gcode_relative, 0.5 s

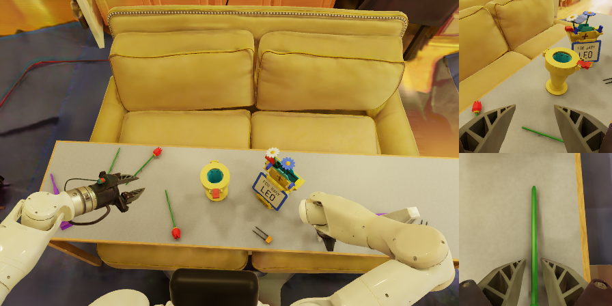R 321 -378 228, 0 -36 -93, -100 2 0, 16. L 397 279 468, 52 -63 -58, -78 -63 0, 43. Camera 12 -34 1450, 46 2 -89, 4 -100 -1

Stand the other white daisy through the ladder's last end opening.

T1 G91 G1 X2.4 Y-0.7 Z20.3 A0.3 B-0.3 C-0.4 S0.0
T2 G91 G1 X0.0 Y0.0 Z0.0 A0.0 B0.0 C0.0 S44.2
